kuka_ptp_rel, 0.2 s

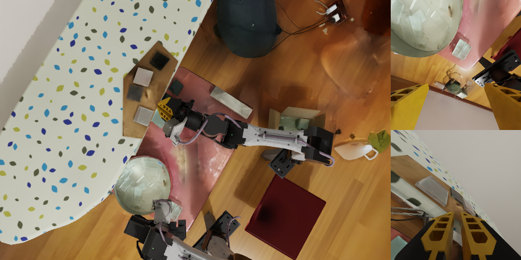R joints 33 94 70 24 15 -48, 459 21 335, 95 32 0, 22 -64 74, 9. L joints 21 76 70 -85 0 67, 187 307 166, -2 0 -100, -71 -71 2, 94. Camera 272 81 1304, 6 -8 -99, -72 -69 1

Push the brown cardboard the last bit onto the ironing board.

R: PTP_REL {A1 -0.03, A2 0.07, A3 0.00, A4 0.04, A5 -0.01, A6 0.00}
R: GRIP(9.3)
L: GRIP(93.3)
